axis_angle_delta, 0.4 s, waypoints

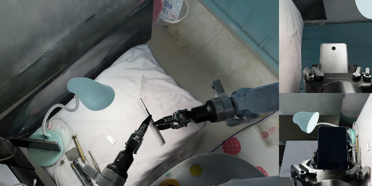R 311 -86 162, 41 91 1, 0 1 -100, 95. L 336 -92 153, 34 -94 -3, -1 -4 100, 77. Camera 183 70 1352, 19 -15 -97, -63 -78 0

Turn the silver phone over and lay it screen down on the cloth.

right position: -1.1 -3.0 0.1; rotation: -0.79 0.35 -0.50 0.6; gripper: 9.5
left position: 1.0 0.8 -2.6; rotation: 0.89 -0.40 -0.22 18.2; gripper: 6.5
